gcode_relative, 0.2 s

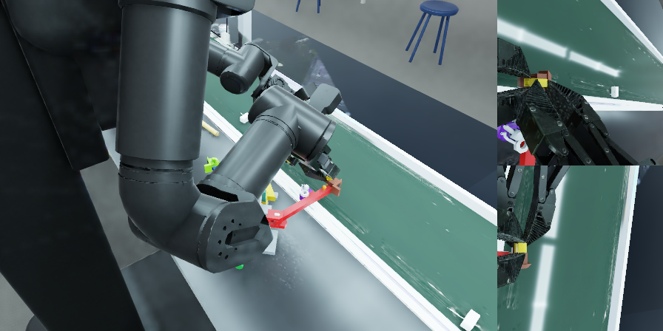R 353 -167 126, 62 4 -78, 14 -99 6, 12. L 360 -154 96, 10 -81 -58, -99 -13 1, 14. Camera -169 -601 717, 42 62 -66, 83 -56 0

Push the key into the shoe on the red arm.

T1 G91 G1 X-0.1 Y-0.1 Z0.3 A0.0 B-0.2 C0.0 S0.0
T2 G91 G1 X-0.1 Y0.9 Z-1.4 A0.2 B0.1 C0.1 S0.0
